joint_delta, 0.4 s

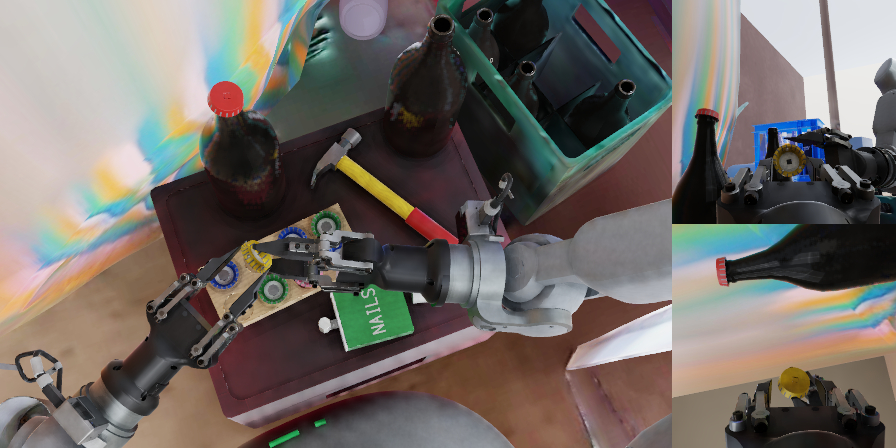R joints 42 27 -124 122 153 -3 -55, 353 -27 546, 41 90 12, -6 16 -99, 49. L joints 51 -29 22 -116 -45 -34 16, 351 -12 546, 38 -89 27, -92 -40 -3, 36. Camera 136 -25 1389, 25 -10 -96, -36 -93 0

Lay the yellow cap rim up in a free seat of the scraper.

R507485490499487488498501 L508513499501496485505464
